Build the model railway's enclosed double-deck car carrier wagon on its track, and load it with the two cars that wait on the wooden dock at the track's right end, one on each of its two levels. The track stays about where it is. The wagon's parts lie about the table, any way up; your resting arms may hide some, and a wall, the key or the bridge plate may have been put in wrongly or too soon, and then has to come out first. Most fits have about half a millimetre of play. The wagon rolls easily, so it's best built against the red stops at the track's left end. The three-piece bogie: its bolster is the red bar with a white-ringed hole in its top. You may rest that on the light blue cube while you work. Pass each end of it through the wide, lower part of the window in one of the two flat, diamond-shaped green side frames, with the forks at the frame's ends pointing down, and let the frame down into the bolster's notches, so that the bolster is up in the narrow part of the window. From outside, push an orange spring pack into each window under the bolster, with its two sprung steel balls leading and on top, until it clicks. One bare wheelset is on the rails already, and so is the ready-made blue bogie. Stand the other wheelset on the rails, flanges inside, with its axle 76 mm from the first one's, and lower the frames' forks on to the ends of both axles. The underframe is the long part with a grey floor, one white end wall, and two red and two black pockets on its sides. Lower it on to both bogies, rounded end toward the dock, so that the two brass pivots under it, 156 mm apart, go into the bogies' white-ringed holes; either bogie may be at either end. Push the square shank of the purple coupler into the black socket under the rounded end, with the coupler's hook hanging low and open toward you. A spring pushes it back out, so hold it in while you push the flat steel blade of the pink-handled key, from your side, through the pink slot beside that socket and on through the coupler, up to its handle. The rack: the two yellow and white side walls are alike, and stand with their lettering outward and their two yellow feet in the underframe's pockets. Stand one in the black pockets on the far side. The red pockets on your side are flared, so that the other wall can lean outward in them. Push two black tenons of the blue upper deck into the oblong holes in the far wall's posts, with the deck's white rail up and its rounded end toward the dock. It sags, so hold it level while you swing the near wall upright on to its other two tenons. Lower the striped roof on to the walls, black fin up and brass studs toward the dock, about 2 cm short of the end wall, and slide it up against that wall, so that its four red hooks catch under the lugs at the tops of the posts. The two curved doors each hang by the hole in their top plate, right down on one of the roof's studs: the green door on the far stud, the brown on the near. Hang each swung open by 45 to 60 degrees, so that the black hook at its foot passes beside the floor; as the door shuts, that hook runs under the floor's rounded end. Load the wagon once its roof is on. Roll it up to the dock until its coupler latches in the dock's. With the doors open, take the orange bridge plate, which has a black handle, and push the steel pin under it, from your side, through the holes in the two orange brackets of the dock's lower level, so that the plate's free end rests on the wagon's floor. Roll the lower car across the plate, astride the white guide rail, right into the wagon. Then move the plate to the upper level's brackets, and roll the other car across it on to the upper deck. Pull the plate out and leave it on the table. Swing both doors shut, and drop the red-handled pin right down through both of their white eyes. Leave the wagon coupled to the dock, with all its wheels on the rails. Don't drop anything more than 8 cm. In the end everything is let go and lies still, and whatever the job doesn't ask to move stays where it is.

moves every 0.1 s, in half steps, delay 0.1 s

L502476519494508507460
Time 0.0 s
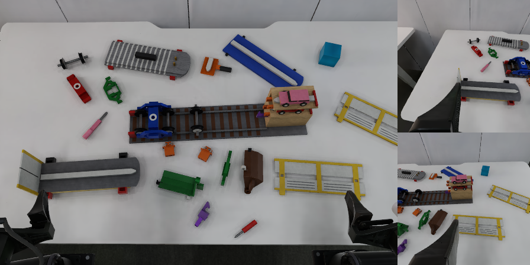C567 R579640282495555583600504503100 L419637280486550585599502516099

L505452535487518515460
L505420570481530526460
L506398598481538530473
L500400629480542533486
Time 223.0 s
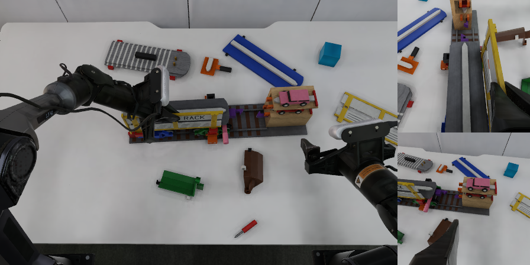C567 R567654314484565574598502519099 L487676337571570502504499400006

L497504499
L497504499
L497504499
L499504498
L499504498
L499504498
L500500500
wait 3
L500500500500500500517
L500500500500500500517
L500500500500500500512
hold
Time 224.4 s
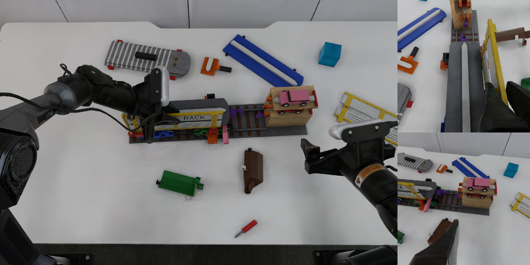C567 R567654314484565574598502519099 L487676337571570502504499400021

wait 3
L500498496
L501498488502500504500
L502498484
L502492484502500505500
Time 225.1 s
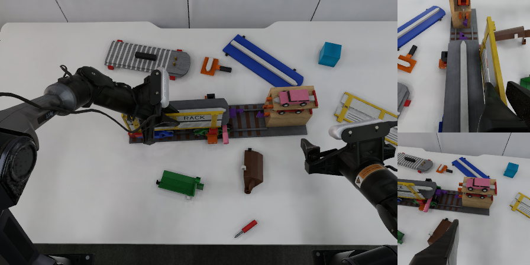C567 R567654314484565574598502519099 L487677336571571502505498400022

L505490481502502505500
L505490481502502505500
L505492481502502505500
L503494481502500505500
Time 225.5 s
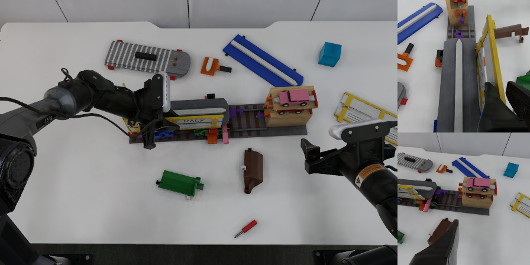C567 R567654314484565574598502519099 L487677333569572502505498400022

L503496483502500505500
L502496484502500505500
L502496484502500505500
L503496483502500505500
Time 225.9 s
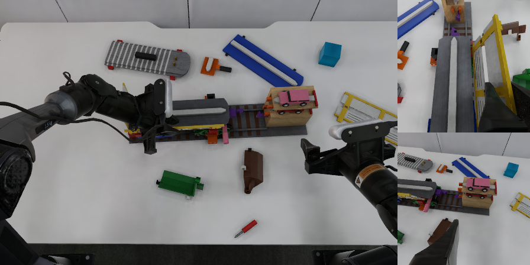C567 R567654314484565574598502519099 L487677330567574502505498400022

L504494489
L502492495
L502490499
L502490499
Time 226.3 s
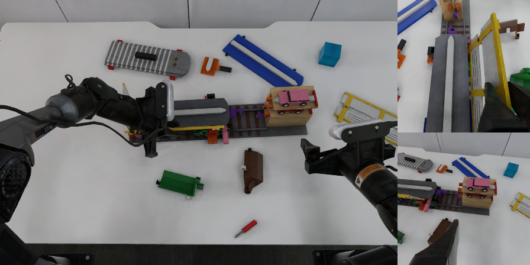C567 R567654314484565574598502519099 L487678328565576502505498400022

L502492499
L502492499
L502492499
L502496499
